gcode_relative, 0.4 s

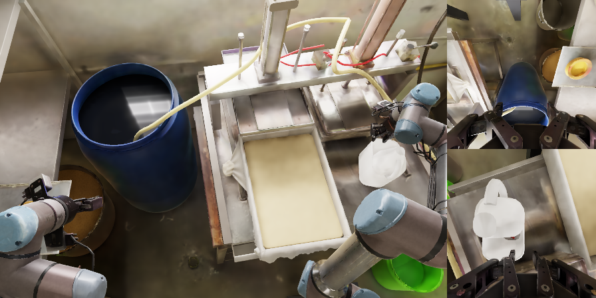R 589 -633 210, 3 -1 -100, 26 96 0, 38. L 371 441 424, 46 0 -89, 0 100 0, 87. Camera 82 57 1248, 45 -5 -89, -10 -99 0

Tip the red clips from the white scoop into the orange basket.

T1 G91 G1 X-0.7 Y-0.3 Z-14.7 A0.0 B0.0 C0.0 S38.0
